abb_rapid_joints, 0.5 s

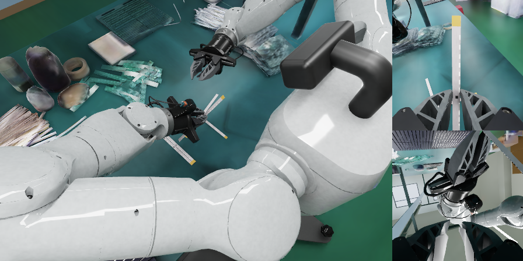R joints -155 45 117 -98 -67 37 -73, 330 -34 292, -26 97 0, -95 -26 17, 18. L joints 144 43 -116 -123 -61 -18 -22, 275 -4 181, -10 -82 -56, -95 24 -19, 8. Camera -9 310 798, 36 -36 -86, -71 -71 0
T_ROB_R: MoveAbsJ [-155.4,45.4,117.3,-97.6,-67.1,36.6,-73.1], vmax, fine, tool0;
T_ROB_R: g_MoveTo 18.2;
T_ROB_L: MoveAbsJ [143.6,43.5,-116.1,-123.3,-60.6,-17.8,-21.7], vmax, fine, tool0;
T_ROB_L: g_MoveTo 8.3;

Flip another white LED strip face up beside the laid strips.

T_ROB_L: MoveAbsJ [144.8,71.7,-111.6,-114.8,-31.3,-14.5,-19.3], vmax, fine, tool0;
T_ROB_L: g_MoveTo 0.0;
